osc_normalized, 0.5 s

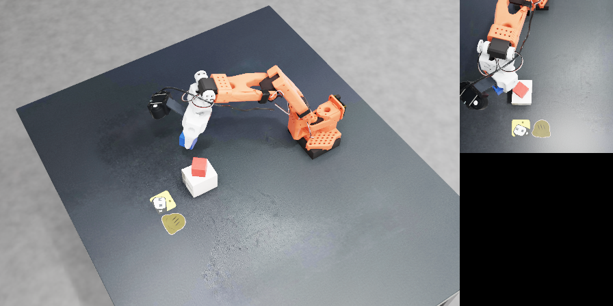R 268 -72 114, 26 -6 -96, 72 67 15, 28. Camera 571 583 1049, -31 -50 -81, -85 52 0

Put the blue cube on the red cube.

[0.029, 0.200, -0.014, -0.007, 0.016, 0.226, 1.00]
